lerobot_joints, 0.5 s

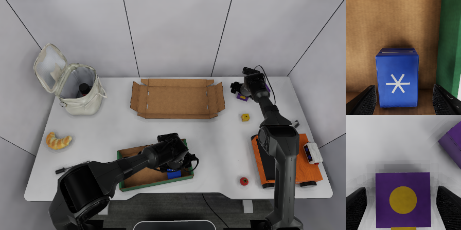R joints 2 148 -127 -14 53 30, 592 -332 23, 39 -16 -91, -40 -92 0, 75. L joints -54 110 -76 2 57 -65, 224 6 77, 3 -2 -100, 18 -98 3, 61. Camera 10 19 856, 49 -1 -87, -1 -100 0
{"right_j1.pos": 1.8, "right_j2.pos": 147.8, "right_j3.pos": -127.2, "right_j4.pos": -13.8, "right_j5.pos": 52.7, "right_j6.pos": 30.3, "right_grip.pos": 76, "left_j1.pos": -54.2, "left_j2.pos": 110.2, "left_j3.pos": -76.0, "left_j4.pos": 2.2, "left_j5.pos": 57.3, "left_j6.pos": -64.9, "left_grip.pos": 62}

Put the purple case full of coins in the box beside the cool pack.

{"right_j1.pos": 1.8, "right_j2.pos": 147.7, "right_j3.pos": -127.0, "right_j4.pos": -13.6, "right_j5.pos": 52.5, "right_j6.pos": 29.7, "right_grip.pos": 34, "left_j1.pos": -54.3, "left_j2.pos": 110.3, "left_j3.pos": -76.4, "left_j4.pos": 2.2, "left_j5.pos": 57.6, "left_j6.pos": -65.0, "left_grip.pos": 62}
